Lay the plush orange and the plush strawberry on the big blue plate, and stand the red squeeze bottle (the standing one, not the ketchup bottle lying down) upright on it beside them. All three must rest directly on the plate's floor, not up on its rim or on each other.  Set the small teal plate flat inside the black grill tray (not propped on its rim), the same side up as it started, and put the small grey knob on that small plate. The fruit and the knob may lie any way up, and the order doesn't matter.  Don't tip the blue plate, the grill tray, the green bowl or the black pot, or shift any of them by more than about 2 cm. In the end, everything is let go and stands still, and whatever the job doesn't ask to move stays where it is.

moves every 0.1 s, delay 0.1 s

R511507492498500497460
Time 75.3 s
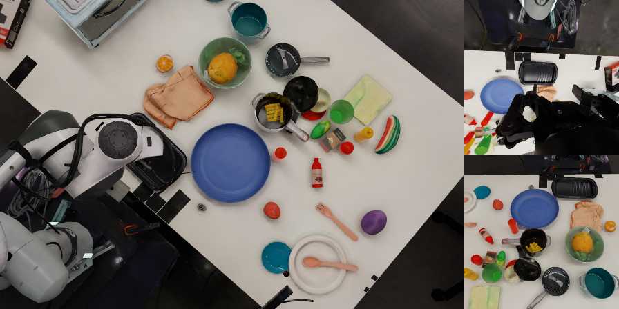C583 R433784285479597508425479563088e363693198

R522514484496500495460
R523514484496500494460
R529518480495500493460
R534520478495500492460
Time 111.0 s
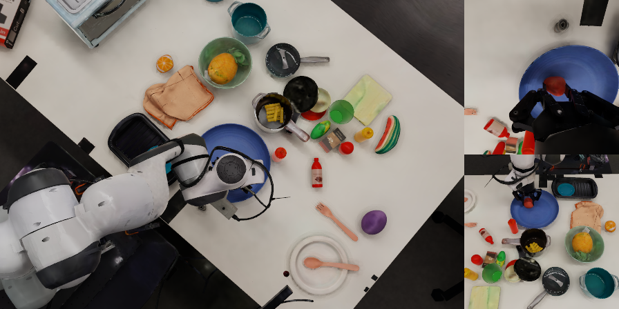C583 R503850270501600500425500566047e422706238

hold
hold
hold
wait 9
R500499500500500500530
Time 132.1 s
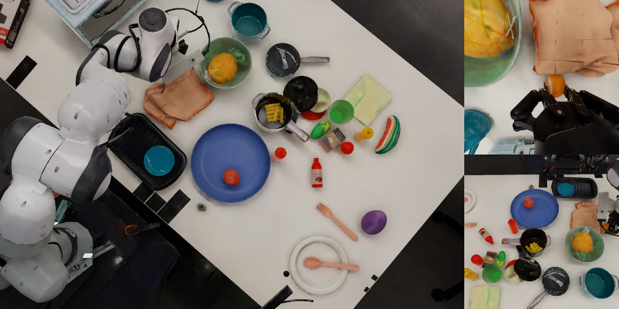C583 R454852362501600500417500445041e416721270

R499500499500500501460
hold
hold
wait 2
R499483499
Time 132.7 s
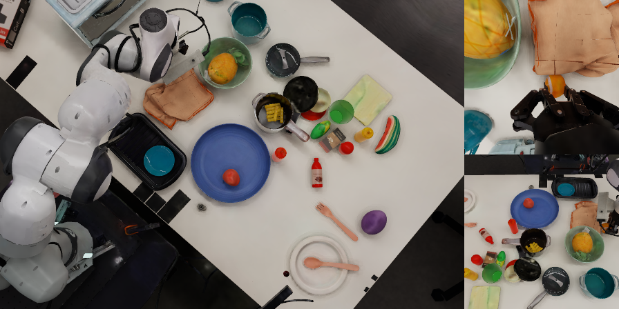C583 R454852362500600500416500445041e416721270

R499466500
R503444493500501500490
R507427485500504499490
R513435472500507499490
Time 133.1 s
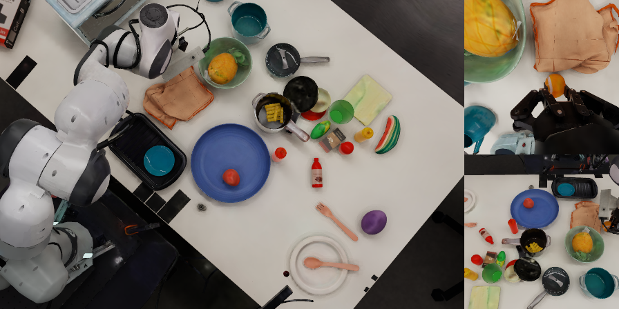C583 R454847362499600500416499445041e416720269

R516449460500509498490
R517466451499510499490
R510482458499507499490
R511492457499507499490
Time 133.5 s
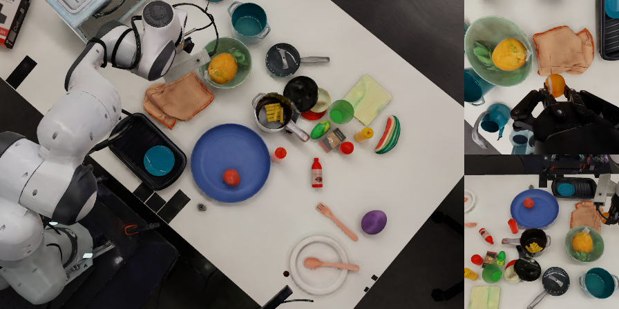C583 R460829355499600500412499453041e413710260

R512498455499507499490
R516500451500507498490
R514499459501506498490
R515500459501506497490
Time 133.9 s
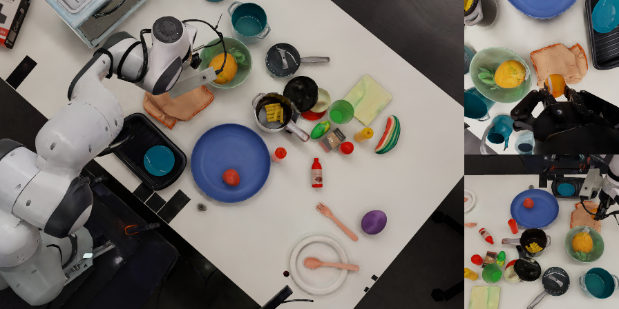C583 R465830344498600498409497460041e412707255

R516500458501506497490
R518502455501507497490
R514500462502505498490
R515500461502505498490
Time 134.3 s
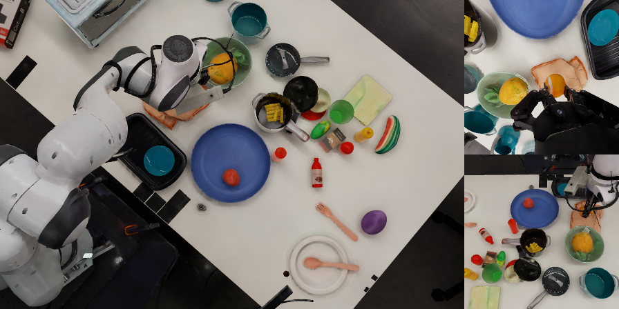C583 R471831333498600498406497466040e412705252

R516501459502506497490
R518502455501507497490
R514500462501506497490
R514500462502506497490
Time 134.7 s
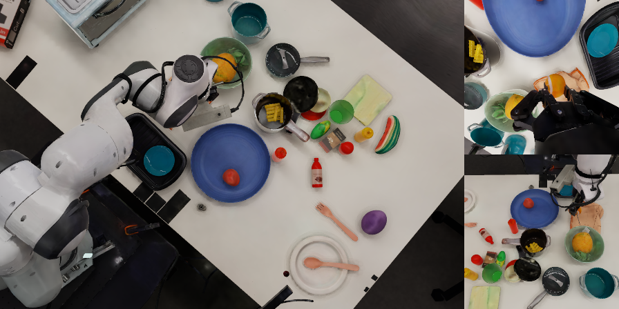C583 R477834322498600498404497472040e413704248

R515500461502506497490
R518501456502506497490
R514500462501505497490
R515501462501505497490
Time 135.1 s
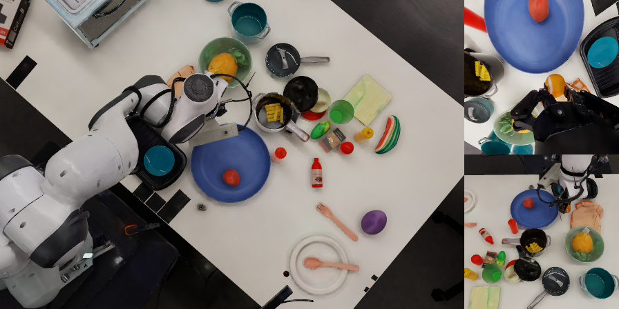C583 R481835313498600498403497477040e413703246

R515503461501505497490
R517505458502506498490
R513503464502505498490
R513507466501506497490
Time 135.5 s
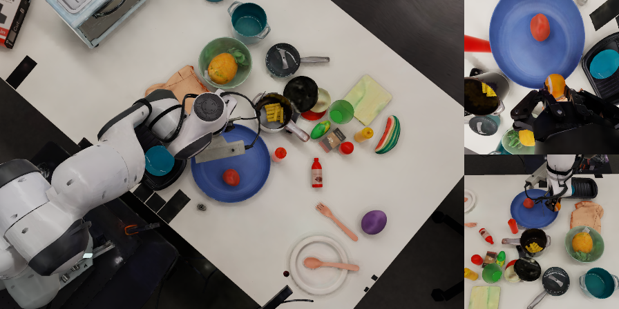C583 R488838301498600498402497483040e415703243

R511511470501506497490
R510513473501506497490
R510514476501506497490
R508512482501505498490
